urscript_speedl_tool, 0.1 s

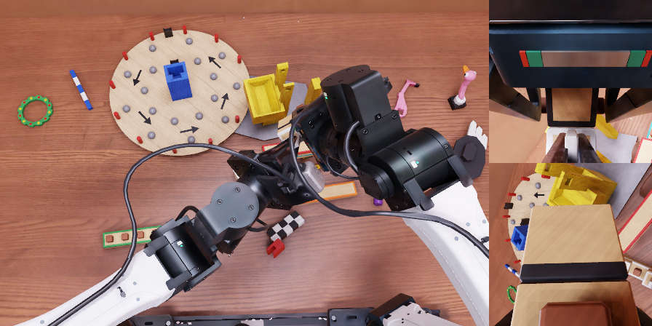R 109 599 268, -28 79 54, 58 59 -57, 49. L 79 597 235, 58 18 79, 57 61 -55, 5. Camera 895, 1 95 33, 100 -1 0

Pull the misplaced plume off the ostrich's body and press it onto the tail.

speedl(in_tool([0.002, -0.005, 0.000, 0.00, 0.00, 0.00]), a=5) # right
rq_move(114) # right
speedl(in_tool([0.003, 0.000, -0.003, 0.00, 0.00, 0.00]), a=5) # left
rq_move(255) # left
